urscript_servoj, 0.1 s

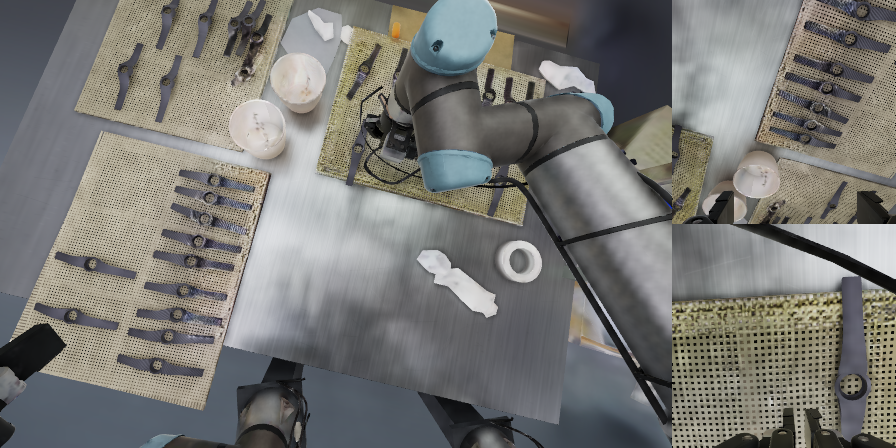R joints 95 -39 55 -113 -95 28, 734 141 93, 15 -2 -99, 11 99 -1, 11. L joints 73 -126 112 -104 -83 -15, 341 448 427, 46 13 -88, -30 95 -1, 88. Camera 450 236 583, 11 -3 -99, 20 -98 5
servoj([1.6598, -0.6881, 0.9578, -1.9726, -1.6546, 0.4908]) # right
rq_move(223) # right
servoj([1.2692, -2.1954, 1.9562, -1.8099, -1.4410, -0.2682]) # left
rq_move(0) # left

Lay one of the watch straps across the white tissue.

servoj([1.6866, -0.5030, 0.6194, -1.7802, -1.6269, 0.4859]) # right
rq_move(132) # right
